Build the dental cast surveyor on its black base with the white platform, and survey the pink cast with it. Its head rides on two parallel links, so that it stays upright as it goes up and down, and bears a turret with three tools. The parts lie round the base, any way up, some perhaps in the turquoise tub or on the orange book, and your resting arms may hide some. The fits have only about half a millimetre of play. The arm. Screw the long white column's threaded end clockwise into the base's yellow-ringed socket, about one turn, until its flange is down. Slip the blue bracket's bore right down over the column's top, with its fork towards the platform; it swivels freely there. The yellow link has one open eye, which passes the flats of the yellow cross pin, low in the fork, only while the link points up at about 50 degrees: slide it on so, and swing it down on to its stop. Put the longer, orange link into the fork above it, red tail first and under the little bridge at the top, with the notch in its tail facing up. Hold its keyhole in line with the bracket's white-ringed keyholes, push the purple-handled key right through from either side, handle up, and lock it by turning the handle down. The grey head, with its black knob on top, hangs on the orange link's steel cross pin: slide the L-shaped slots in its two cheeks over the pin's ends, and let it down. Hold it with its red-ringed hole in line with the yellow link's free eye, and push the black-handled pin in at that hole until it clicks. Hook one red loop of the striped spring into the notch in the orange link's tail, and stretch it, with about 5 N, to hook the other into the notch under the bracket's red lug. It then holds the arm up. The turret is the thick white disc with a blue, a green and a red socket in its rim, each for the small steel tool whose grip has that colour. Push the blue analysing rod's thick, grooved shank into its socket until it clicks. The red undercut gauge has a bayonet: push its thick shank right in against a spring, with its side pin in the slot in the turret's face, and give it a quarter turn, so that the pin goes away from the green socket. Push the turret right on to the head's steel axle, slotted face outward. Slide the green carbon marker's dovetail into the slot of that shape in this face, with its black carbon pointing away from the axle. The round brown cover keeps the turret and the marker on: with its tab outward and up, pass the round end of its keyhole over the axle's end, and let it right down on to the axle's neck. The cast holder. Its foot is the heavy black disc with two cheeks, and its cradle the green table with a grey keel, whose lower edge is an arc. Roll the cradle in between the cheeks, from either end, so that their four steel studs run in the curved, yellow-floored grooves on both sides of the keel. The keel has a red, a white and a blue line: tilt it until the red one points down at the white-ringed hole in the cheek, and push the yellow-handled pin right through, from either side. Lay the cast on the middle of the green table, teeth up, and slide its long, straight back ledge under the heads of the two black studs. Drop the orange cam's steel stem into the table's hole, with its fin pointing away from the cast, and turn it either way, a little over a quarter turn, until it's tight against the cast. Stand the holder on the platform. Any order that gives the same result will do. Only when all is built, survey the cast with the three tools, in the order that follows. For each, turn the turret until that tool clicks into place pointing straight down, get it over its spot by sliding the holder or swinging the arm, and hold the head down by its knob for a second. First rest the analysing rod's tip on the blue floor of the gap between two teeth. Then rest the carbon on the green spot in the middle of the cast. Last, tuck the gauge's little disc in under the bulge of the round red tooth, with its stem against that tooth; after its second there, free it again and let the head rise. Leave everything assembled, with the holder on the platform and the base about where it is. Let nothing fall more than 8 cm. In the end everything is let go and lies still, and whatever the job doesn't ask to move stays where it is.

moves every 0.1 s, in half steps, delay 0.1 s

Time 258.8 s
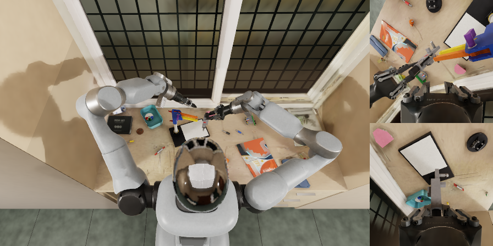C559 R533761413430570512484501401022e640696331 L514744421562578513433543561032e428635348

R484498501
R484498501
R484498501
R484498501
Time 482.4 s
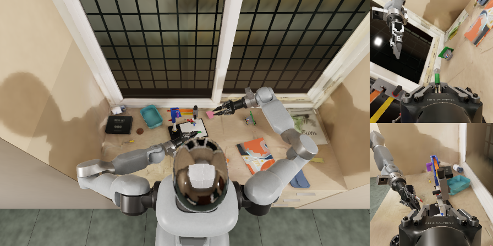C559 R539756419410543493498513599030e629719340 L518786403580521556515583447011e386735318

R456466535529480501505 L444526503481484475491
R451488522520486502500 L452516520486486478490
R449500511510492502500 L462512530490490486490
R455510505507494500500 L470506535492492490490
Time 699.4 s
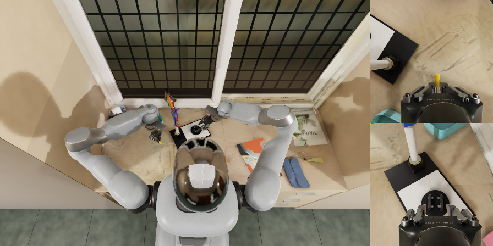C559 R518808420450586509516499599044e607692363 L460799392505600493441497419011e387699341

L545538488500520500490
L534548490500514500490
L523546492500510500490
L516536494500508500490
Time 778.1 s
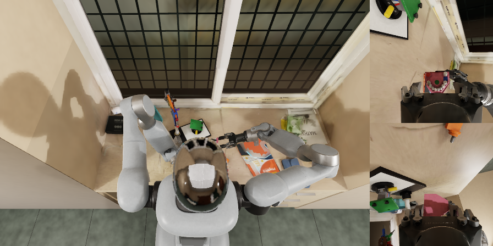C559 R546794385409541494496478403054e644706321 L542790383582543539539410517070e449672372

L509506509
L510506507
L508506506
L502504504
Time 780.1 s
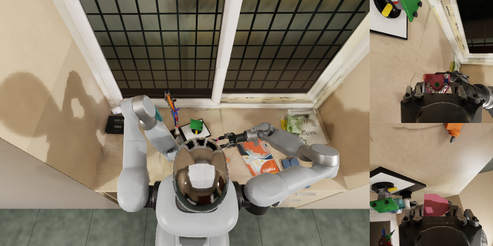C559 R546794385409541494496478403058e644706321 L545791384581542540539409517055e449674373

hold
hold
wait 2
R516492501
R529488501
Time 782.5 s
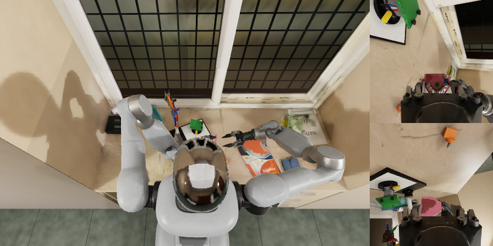C559 R556790385409541494496478403063e646703317 L543788388581541542536409520055e446672372

L486454524485470482490
L488458521485470482490
L490462518484472481490e439530489
L491468516484472481490e441536490
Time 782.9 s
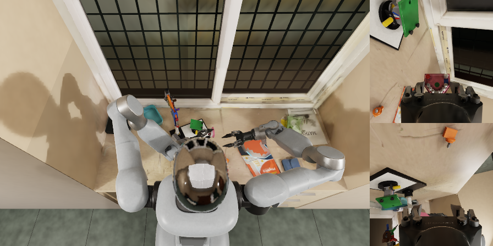C559 R556790385409541494496478403063e646703317 L539778395574536557516409537055e434674370

L491470516484470481490
L494470513485470480490
L494472513485472480490
L495476511485472480490
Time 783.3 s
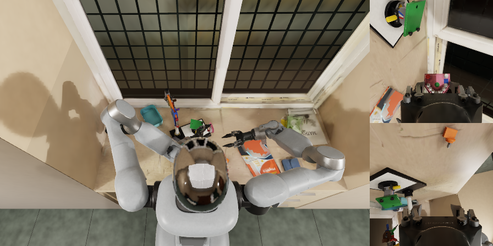C559 R556790385409541494496478403063e646703317 L538771399565533568494413548055e425681369

L495474511486472478490
L494478508486472478490
L492478511485470480490
L495480511485472480490
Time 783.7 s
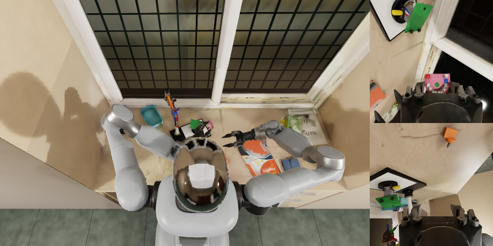C559 R556790385409541494496478403063e646703317 L536766402554532578470421553055e422690368

L498478510486472478490
L496482509486472478490
L499482509486472478490
L499484509486474478490e506560495
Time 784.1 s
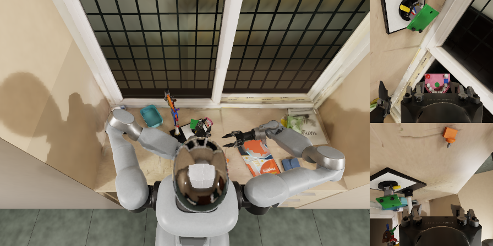C559 R556790385409541494496478403063e646703317 L535762405542533585448432552055e423700368

L499484509486474478490e509564491
L495490511486470478490
L498488510486470478490
L499490509486472478490
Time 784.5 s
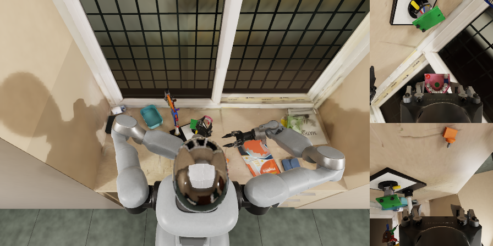C559 R556790385409541494496478403063e646703317 L534759407529536589428447545055e425712366

L496486512486472478490
L498492510486472478490
L492494511485468480490e573828280
L466522513479460473490e592760291
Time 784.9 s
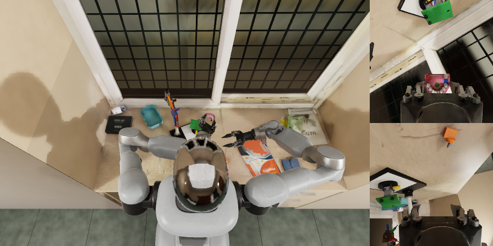C559 R556790385409541494496478403063e646703317 L538753409523538590416461538055e430734357

L451528522484468481490e558632368
L479522505490488493490
hold
hold
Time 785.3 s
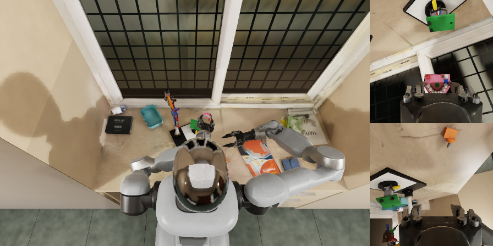C559 R556790385409541494496478403063e646703317 L533756411513543589407473526055e440763334

hold
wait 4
L501502498496504485490
L503502500493508471490
L495500504488506479490e447468524
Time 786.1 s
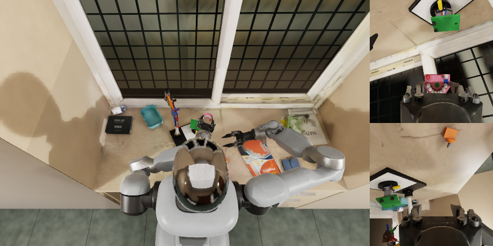C559 R556790385409541494496478403063e646703317 L534757411518544588406481529055e438762334

L495500504483506493490e466460542
L493494510483506507490
L491504509477506518490
L496504512472506509490e459352625
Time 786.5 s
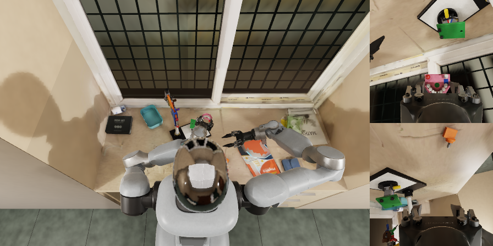C559 R556790385409541494496478403063e646703317 L533758411523556580408487536055e431755341

L495504514466502500490e443338624
L476498527468496500490e465390571
L487510515466494496490
L490510515465490495490
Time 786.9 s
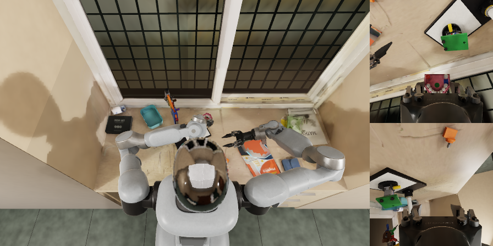C559 R556790385409541494496478403063e646703317 L533760411525572564409495541055e427735357

L490508518466488496490e501444530
L493506517466484496490e502434533
L490510518468482497490
L490512518470480498490
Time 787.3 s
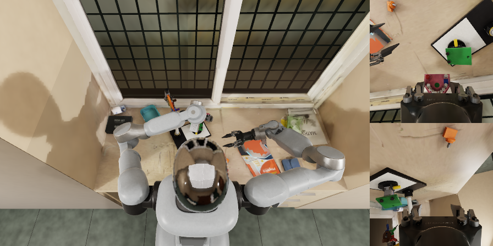C559 R556790385409541494496478403063e646703317 L532762412524586545406508534055e427725362

L492512514470478498490e509442526
L490510518471474499490e510438524
L490512518474472499490
L491514513474470499490
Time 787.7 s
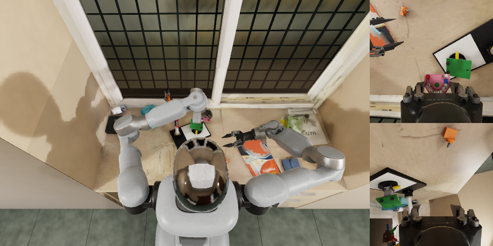C559 R556790385409541494496478403063e646703317 L531765415520595526402517515055e430715367

L492514511474470499490e514460515
L491512516478468500490e514458515
L490514518480468501490
L494514513480468501490
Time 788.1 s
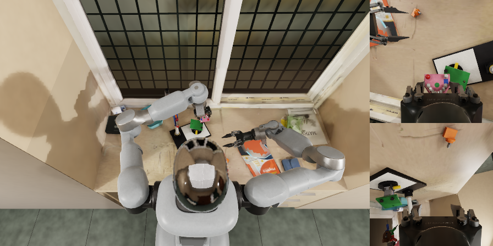C559 R556790385409541494496478403063e646703317 L530767416517598513402518493055e433709370

L494514513481464499490e513474509
L491514513483464500490e509470509
L490514515484464501490
L494514513486464500490
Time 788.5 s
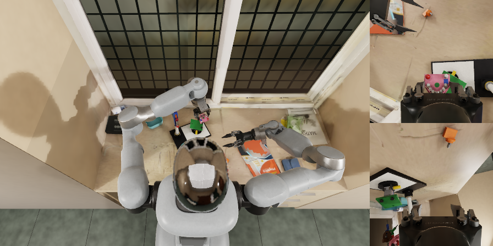C559 R556790385409541494496478403063e646703317 L529770418516599503407516468055e436705371

L493516510486464500490
L493518510486464500490e504474505
L495516511488462499490e501464506
L487514518492462501490
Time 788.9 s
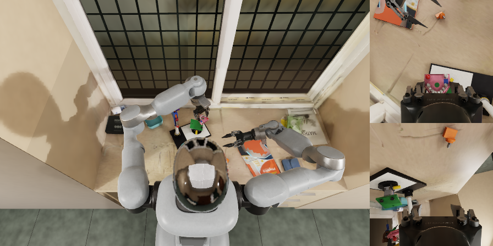C559 R556790385409541494496478403063e646703317 L529774419517598495420511441055e438704372

L489518512490464500490
L492520511488462499490
L496520509491462499490e499482502
L495520511491462499490e494476501
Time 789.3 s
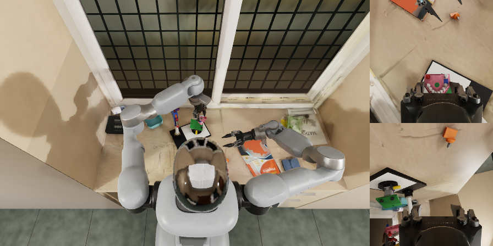C559 R556790385409541494496478403063e646703317 L527778421519598492439506421055e438703372

L484520516493462503490
L484524516493462500490
L489528512492462497490
L488534511494464498490e488506496
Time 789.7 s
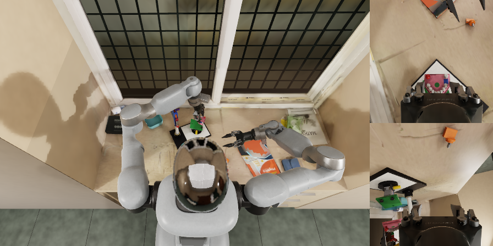C559 R556790385409541494496478403063e646703317 L525782423521597492462501408055e437702372

L488536511496470499490e490500498
L483532510497478500490
L488526506498488499490
L489524505
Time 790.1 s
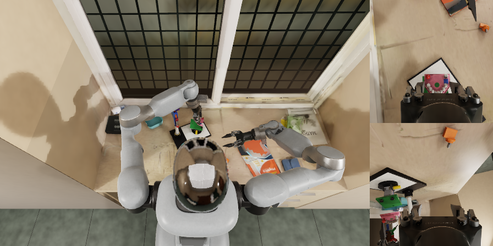C559 R556790385409541494496478403063e646703317 L524789424524597493479498402055e436703371

L492518504e499490502
L492514504e500484503
L487512508
L491512506
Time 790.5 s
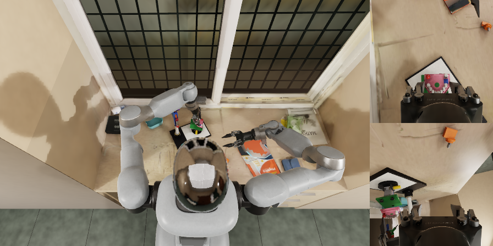C559 R556790385409541494496478403063e646703317 L523792424525597493480498402055e435703371

L491514506
L491516503
L492510504
L495504504e502490501
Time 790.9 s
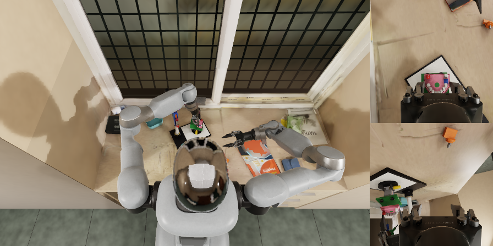C559 R556790385409541494496478403063e646703317 L522794425525597493480498402055e435704371

L495502504e503488502
L494500505
L497500505
L498500503
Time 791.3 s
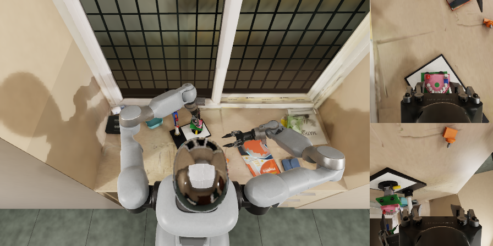C559 R556790385409541494496478403063e646703317 L522795425525597493481498402055e435703371

L498500503
L498500503
L498500503
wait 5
L496504502
L495510504501496498490
L492514504
L493516500501496498490
L497510500
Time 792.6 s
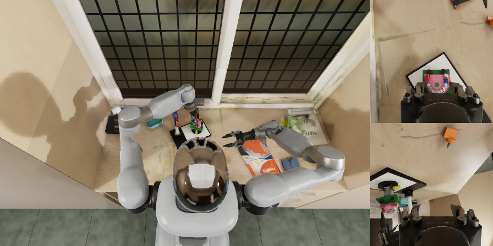C559 R556790385409541494496478403063e646703317 L521797426525597495482499402055e434704371

L496510499502498497490
L497510500502496497490e490494498
L497510498e493490500
L497504500
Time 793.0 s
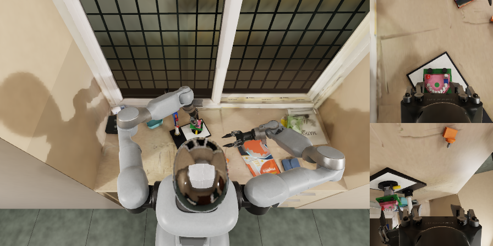C559 R556790385409541494496478403063e646703317 L520799426527596497485501401055e432705370

hold
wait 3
L501502498500500497490
L501504498
L498506499
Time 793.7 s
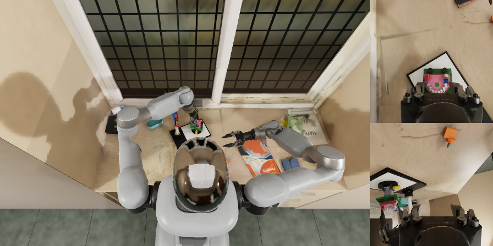C559 R556790385409541494496478403063e646703317 L520799426528596497485501401055e432704370

L498506499500500497490
L501504498
L501504498e499488502
L506502499e502484504
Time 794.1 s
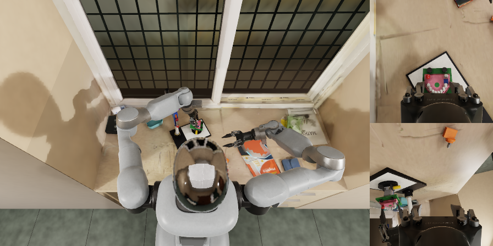C559 R556790385409541494496478403063e646703317 L520800426529596496485501401055e431705370

L502502501
L504502501
L506502499
L506502499
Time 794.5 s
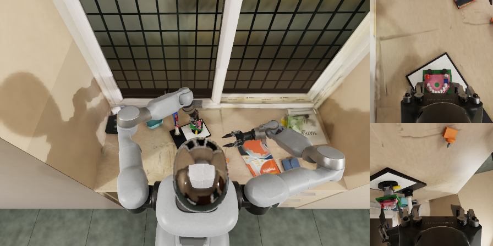C559 R556790385409541494496478403063e646703317 L521800426529596496485501401055e432703371

L507502497
L505502496e503488502
L504502498e502488501
hold
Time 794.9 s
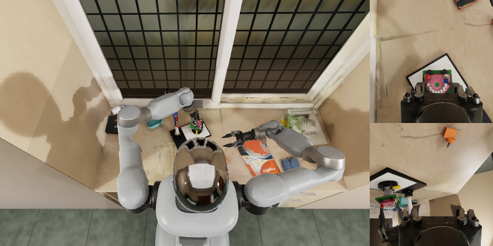C559 R556790385409541494496478403063e646703317 L522801426529596497485501401055e433702371

hold
hold
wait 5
L500502497501500498514
L500502497501500498509
